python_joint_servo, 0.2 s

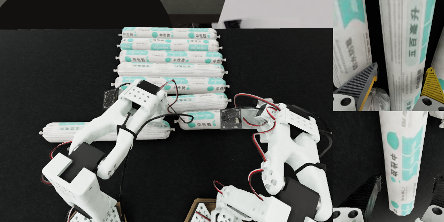R joints 30 -7 33 45 33, 197 -231 53, 29 -17 -94, 95 1 30, 51. L joints 22 16 3 59 28, 229 -2 40, 17 -8 -98, 98 -5 18, 47. Camera 31 -8 455, 43 -3 -90, -1 -100 2
right.servo_j([0.531, -0.122, 0.573, 0.780, 0.584])
right.gripper.move(0.051)
left.servo_j([0.392, 0.285, 0.060, 1.038, 0.490])
left.gripper.move(0.047)

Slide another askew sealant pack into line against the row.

right.servo_j([0.521, 0.063, 0.548, 0.636, 0.592])
right.gripper.move(0.050)
left.servo_j([0.317, 0.344, -0.042, 0.992, 0.458])
left.gripper.move(0.064)
